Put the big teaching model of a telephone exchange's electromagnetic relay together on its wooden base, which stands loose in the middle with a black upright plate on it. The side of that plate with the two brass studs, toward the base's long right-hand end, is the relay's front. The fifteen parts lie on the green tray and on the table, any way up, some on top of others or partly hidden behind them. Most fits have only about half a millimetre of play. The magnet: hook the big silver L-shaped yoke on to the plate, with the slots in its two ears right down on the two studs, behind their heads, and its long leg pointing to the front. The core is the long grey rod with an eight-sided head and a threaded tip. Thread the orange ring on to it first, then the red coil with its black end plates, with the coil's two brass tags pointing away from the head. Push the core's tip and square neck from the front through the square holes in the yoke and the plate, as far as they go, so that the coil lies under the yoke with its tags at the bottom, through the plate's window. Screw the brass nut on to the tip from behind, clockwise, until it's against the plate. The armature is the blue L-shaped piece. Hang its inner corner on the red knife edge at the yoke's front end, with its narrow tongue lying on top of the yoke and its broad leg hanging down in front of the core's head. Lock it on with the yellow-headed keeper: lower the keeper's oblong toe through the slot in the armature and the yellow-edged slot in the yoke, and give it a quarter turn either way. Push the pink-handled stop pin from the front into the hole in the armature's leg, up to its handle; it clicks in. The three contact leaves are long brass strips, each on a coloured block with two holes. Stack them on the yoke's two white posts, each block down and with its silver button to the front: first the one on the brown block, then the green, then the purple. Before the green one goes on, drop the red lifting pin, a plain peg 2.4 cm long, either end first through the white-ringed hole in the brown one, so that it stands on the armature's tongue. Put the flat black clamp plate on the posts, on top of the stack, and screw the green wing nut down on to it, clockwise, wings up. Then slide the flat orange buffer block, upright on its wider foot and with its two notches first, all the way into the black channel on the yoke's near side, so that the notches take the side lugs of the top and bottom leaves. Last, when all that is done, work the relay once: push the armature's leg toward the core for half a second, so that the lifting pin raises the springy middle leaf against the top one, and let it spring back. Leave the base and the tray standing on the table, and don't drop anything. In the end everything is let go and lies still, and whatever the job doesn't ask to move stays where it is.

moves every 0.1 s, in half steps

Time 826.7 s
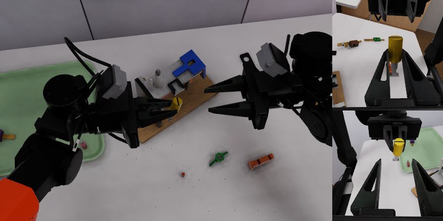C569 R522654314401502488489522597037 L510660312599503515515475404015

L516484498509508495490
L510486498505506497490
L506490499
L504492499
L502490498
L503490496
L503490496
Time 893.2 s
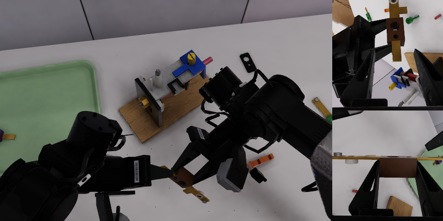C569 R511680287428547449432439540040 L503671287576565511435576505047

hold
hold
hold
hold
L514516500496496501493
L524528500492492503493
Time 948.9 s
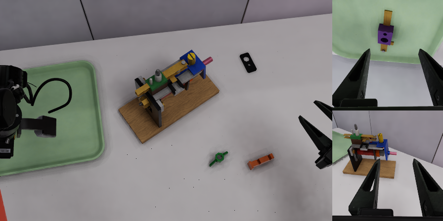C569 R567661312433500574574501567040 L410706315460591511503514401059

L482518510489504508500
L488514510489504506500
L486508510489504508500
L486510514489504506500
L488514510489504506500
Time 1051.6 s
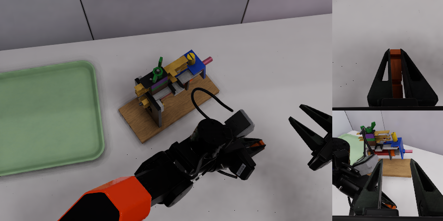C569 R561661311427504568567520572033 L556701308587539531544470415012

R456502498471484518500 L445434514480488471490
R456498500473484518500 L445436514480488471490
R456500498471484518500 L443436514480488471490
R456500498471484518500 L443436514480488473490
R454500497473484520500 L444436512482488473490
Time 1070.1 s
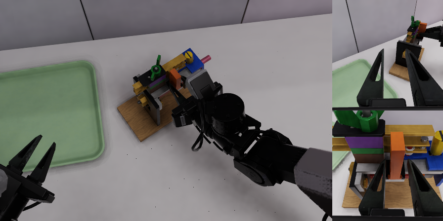C569 R509686339445526579582500557026 L454660299546500589589500454025

hold
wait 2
R511494481
R524486461
R532480448
R534474448
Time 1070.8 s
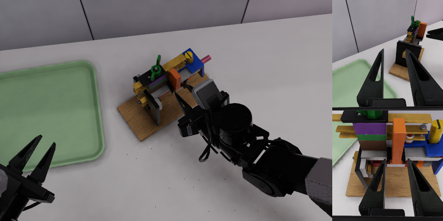C569 R513685332445527579582500557026 L454660299546500589589500454025

R548492473502486502474
R563510495500472500474
R559516511500482498488
R551520514499478496500
R549530513497466495500
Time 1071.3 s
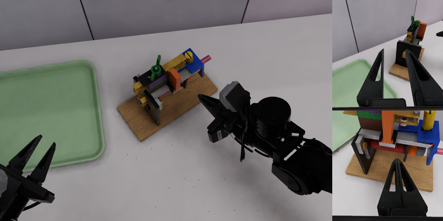C569 R524688331428527563566500575000 L454660299546500589589500454025

R547526521496484497500
R536528528496480497500
R531534535497464495500
R537540566495470495500
R522542572495472495500
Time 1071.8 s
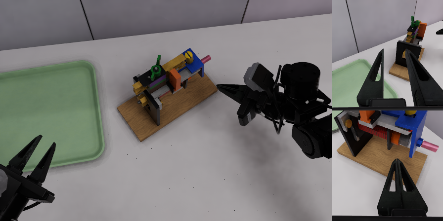C569 R533692339414530543544499590000 L454660299546500589589500454025

R509540560495478495500
R502542555492482497500
R497536548494482497500
R495534546494486497500
R496532538494488497500
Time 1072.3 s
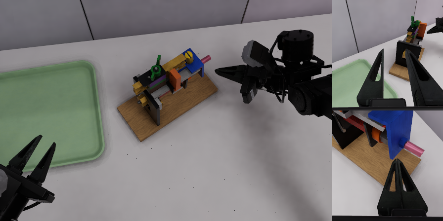C569 R533698351409532527529500596000 L454660299546500589589500454025

R498526526496492497500
R492520515
R485516506
R483512504
R483510504
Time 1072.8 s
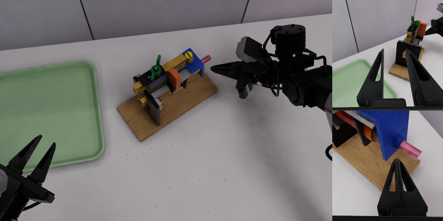C569 R531701353409533525526500596000 L454660299546500589589500454025

R485508504
R485508504
R485508504
R490508502
R496506501
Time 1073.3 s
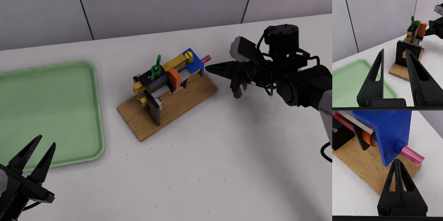C569 R528702354409533525526500597000 L454660299546500589589500454025

R498504502
hold
hold
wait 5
R497500495
R493500493
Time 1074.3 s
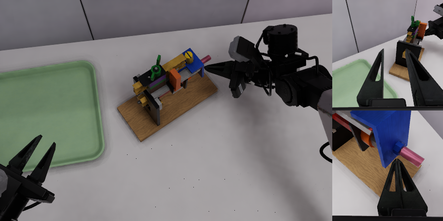C569 R527702354409533525527500596000 L454660299546500589589500454025

R489500490
R490502488
R492502489
R492500489
R491500491
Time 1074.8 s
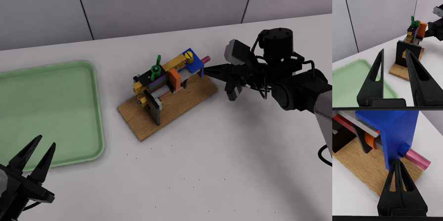C569 R526703353409534526527500596000 L454660299546500589589500454025

R493498491
R497498493
R497500493
R497498493
R497498493
R497498493
R497498495
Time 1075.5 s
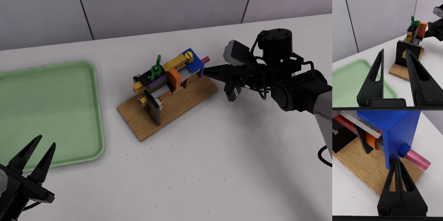C569 R525703353409534526527500596000 L454660299546500589589500454025

R497498495
R499498496
R497498495
R498500498
R498498498
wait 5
R502500500
R506502503
R507502505
R509504507498500498500
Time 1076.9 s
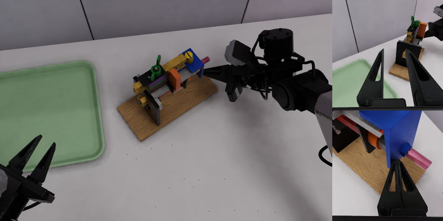C569 R526703352409534524526501597000 L454660299546500589589500454025

R511504510
R512504512
R529498512
R545492513
R557488512502506498540
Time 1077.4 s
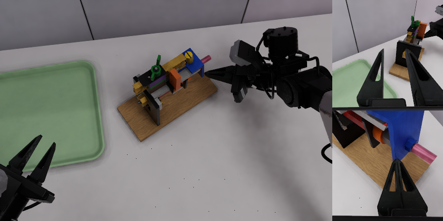C569 R529702351408534520523503597005 L454660299546500589589500454025

R558484515504508499540
R553488514503508496529
R543492510503508496510
R539494510503508496500
R537494511505508497500
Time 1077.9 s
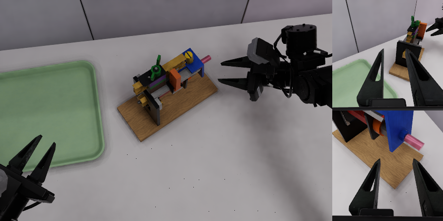C569 R536698350408533521523502597039 L454660299546500589589500454025

R534498513503508496500
R530500513501506496500
R530500513501508496500
R530498515503508496500
R530498513505508497500
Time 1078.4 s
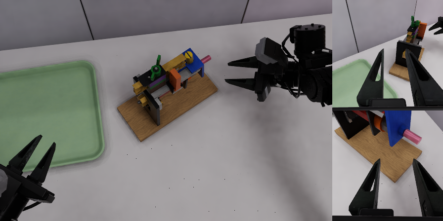C569 R540697349408533521523503597040 L454660299546500589589500454025

R524502514503508496500
R520504515503506496500
R516506515503506496500
R518508517503508496500
R518508517501508496500
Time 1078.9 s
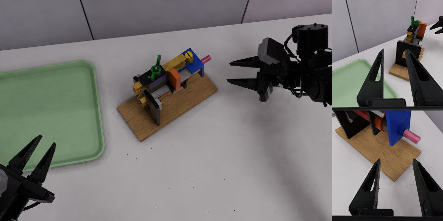C569 R541696349408533521523502597040 L454660299546500589589500454025

R518508517501508496500
R512506512500506498500
R505504505
R504502503
hold
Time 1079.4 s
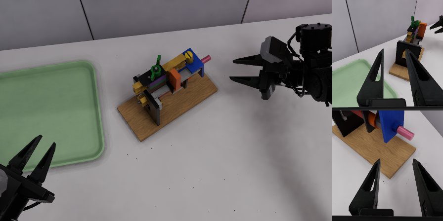C569 R542697351409534524525501597040 L454660299546500589589500454025

hold
hold
hold
hold
hold
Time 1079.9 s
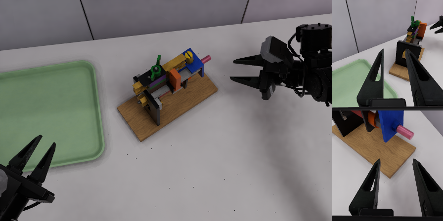C569 R543697351409534524526501597040 L454660299546500589589500454026

hold
hold
hold
hold
hold
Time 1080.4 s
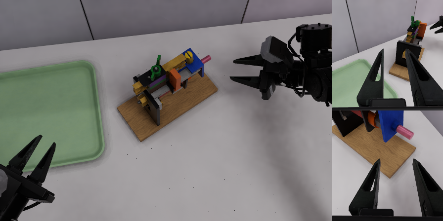C569 R543697351409534524526501597040 L454660299546500589589500454026

hold
hold
hold
hold
hold
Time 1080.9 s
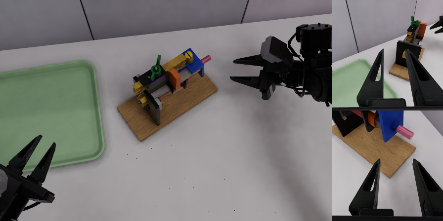C569 R543697351409534524526501597040 L454660299546500589589500454026

done
